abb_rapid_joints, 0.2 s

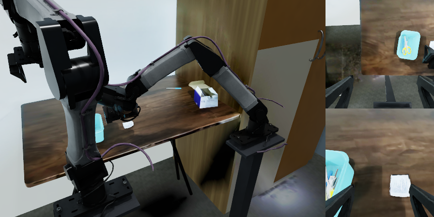R joints 65 136 103 -33 46 57, 333 118 78, 78 -4 -63, -5 -100 1, 74. L joints 12 74 90 -79 5 12, 272 352 308, 44 0 -90, -1 -100 0, 89. Camera -462 357 549, 76 -43 -48, -49 -87 0
T_ROB_R: MoveAbsJ [65.1,135.7,103.2,-32.7,46.1,56.9], vmax, fine, tool0;
T_ROB_R: g_MoveTo 74.2;
T_ROB_L: MoveAbsJ [12.0,74.4,89.5,-79.4,5.4,11.8], vmax, fine, tool0;
T_ROB_L: g_MoveTo 89.2;

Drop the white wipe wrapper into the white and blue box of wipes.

T_ROB_R: MoveAbsJ [64.2,132.0,96.3,-31.0,50.0,60.3], vmax, fine, tool0;
T_ROB_R: g_MoveTo 75.1;
T_ROB_L: g_MoveTo 89.3;
